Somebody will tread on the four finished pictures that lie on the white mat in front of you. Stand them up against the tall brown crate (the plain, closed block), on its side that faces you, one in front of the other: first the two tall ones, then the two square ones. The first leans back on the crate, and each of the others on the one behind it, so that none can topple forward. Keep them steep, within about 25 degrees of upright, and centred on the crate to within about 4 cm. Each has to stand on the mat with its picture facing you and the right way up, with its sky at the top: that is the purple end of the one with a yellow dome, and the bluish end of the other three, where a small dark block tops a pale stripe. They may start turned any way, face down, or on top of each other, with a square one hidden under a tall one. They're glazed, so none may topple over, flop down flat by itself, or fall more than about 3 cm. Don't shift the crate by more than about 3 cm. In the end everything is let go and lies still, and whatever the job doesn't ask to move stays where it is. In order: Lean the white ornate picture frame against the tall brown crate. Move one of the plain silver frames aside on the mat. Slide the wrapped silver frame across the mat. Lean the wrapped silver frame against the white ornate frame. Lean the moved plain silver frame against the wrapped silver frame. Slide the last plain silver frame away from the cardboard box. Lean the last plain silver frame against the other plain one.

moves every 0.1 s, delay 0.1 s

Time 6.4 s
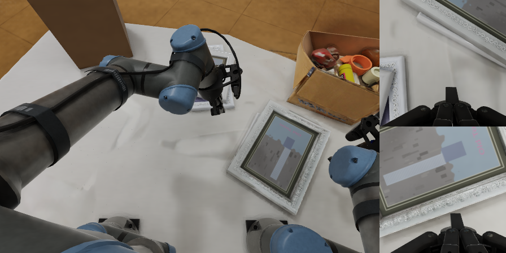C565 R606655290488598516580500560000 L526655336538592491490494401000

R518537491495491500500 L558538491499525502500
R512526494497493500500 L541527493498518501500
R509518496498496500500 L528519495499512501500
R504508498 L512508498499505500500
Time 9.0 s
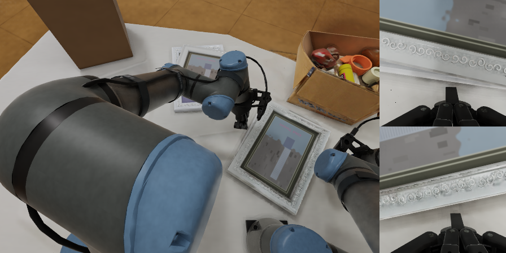C565 R610678287486599509573504568000 L549679331531593478460492409000

R495501504 L506502495
R496500503 L504501496
R496500503 L503500497
R498500502 L502500498
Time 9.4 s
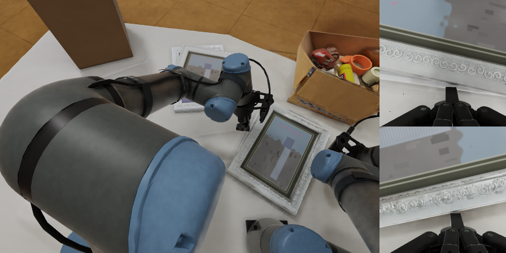C565 R609679288486599509573504568000 L551679330531593478460492409000

L501500498
hold
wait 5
R499496501 L502496498
R499492501 L502492498
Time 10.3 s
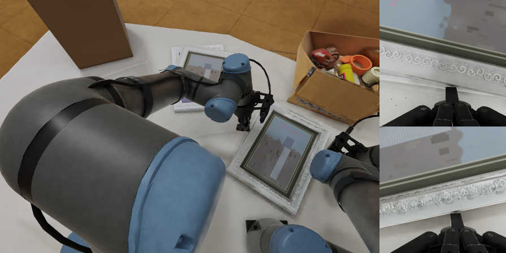C565 R609679288486599509573504568000 L551679330531593478460491409000

R495486504501499499500 L498486500502500499500
R492484508503498498500 L493483502503499498500
R481482516505496497500 L481482506505497497500
R474483521507495497500 L472482508506496495500
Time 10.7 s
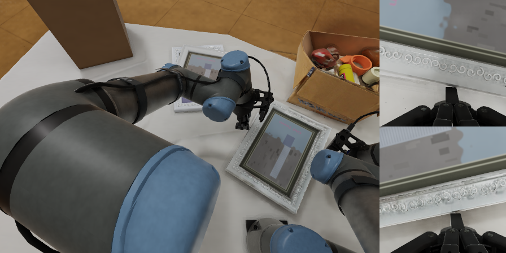C565 R607674289488599510572502569000 L549675330532593481461494408000

R467483525508494496500 L464482512508495494500
R466484527509494495500 L462482512508494494500
R464484528509494495500 L461483513508494495500
R464484528509494496500 L460483512508494495500
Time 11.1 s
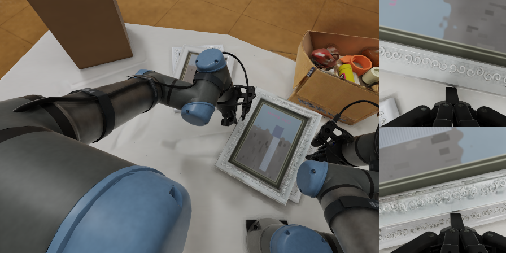C565 R595668299493598520566489574000 L533669335539592493469506405000

R463483528509494496500 L461483513508494495500
R463483529509493496500 L460483513509494495500
R462484529509493496500 L460483513509494495500
R462484529509493497500 L460484512509495495500
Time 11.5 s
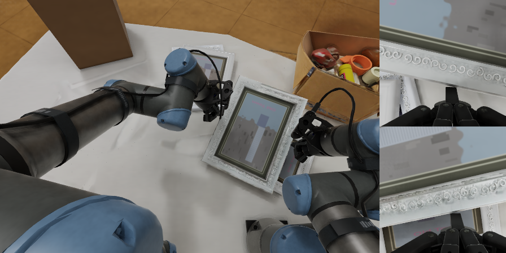C565 R583663308497596529560479577000 L520664340543590505476517404000

R462485528509494497500 L461484513508494495500
R463485528509494497500 L462485512508494496500
R462485528509494497500 L461485512509494496500
R462485528509493497500 L461485512509495496500
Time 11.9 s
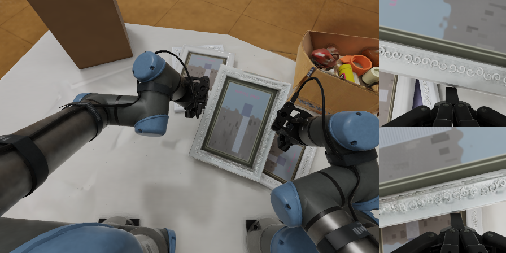C565 R569657319499592540552466579000 L502658345547586520486529405000

R461484529509493498500 L461485513509495496500
R461485529509493498500 L462485513509494496500
R461485528509494498500 L462486513509494497500
R461486528509494498500 L462486512509494497500
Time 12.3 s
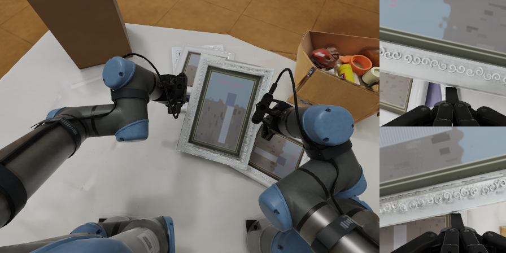C565 R556653329498587550544456578000 L487653350548581533494540409000

R461485528509494499500 L462486513509495497500
R460486528509494499500 L462487512509495497500
R460486528509494499500 L462487513509495498500
R460487528509494499500 L462488512508494498500
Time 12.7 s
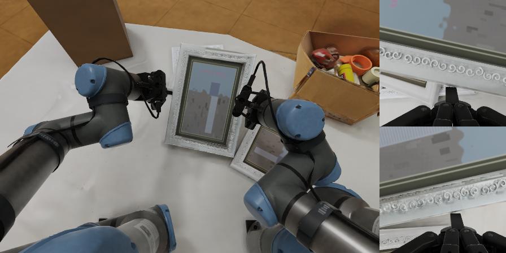C565 R544649338497582558538448576000 L474649355548576544501549413000

R460487528509493499500 L462488512509494498500
R460488528509493499500 L463488512509494498500
R459488528509493499500 L463488513509495498500
R459488528509494499500 L463489513509495498500
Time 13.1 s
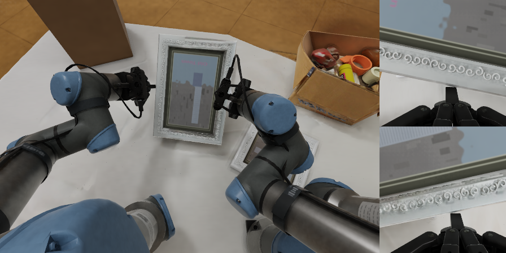C565 R529645349493574567530438572000 L458644360545569557509559420000

R459488527509494500500 L463490513509495498500
R459489527509494500500 L464491512509494499500
R463491524508494500500 L468491511507495499500
R467492521507495500500 L472493509506496499500
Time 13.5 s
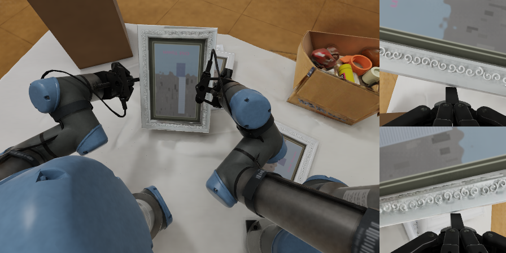C565 R515641359489566574524430567000 L444641365541562567515568428000

R476493514505496501500 L482495507505498499500
R482495510503497501500 L488496505504499499500
R491497504 L497498502
R494498501
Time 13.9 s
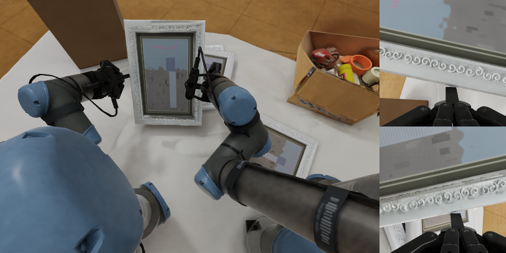C565 R509640364486563576522427564000 L438639367539559571518571432000

R496498499 L502499500
R496498499 L502499500
R496498499 L503499500
R497498500 L503499500
R497498500 L503499500
R497498500 L503499500
R494497502501499501500 L500499501501500500500
R491497504502499501500 L496498502
R482495510504497501500 L487496505503498500500
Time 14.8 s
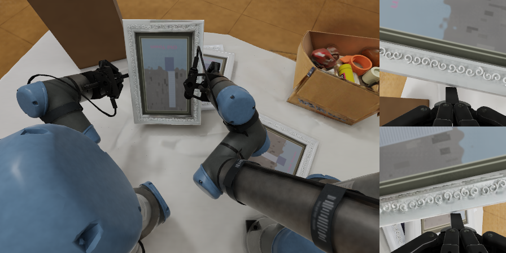C565 R509640364486563577522427564000 L437639367539558571518571432000

R475494515505496500500 L481495507505497499500
R467492521507495500500 L472493510507495499500
R463492523507495500500 L469493511508495499500
R459492525508494501500 L466493512508495500500
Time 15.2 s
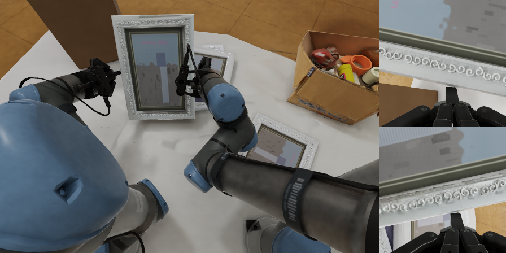C565 R499638371482556581519422559000 L427637370535553577522576439000

R459493525508494501500 L466493513508495500500
R458493525508494501500 L465493513508495500500
R458494524508494501500 L466493513508495500500
R458493524508494501500 L466493512508496501500
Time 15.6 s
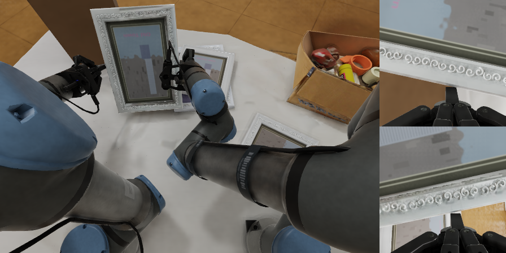C565 R485635380477548585516416552000 L414635375529545585525582448000

R458495524507493501500 L467493512508496501500
R458495524507493502500 L466494513508496501500
R458495524507493502500 L467495513508495500500
R459495524507494502500 L468495514507495500500
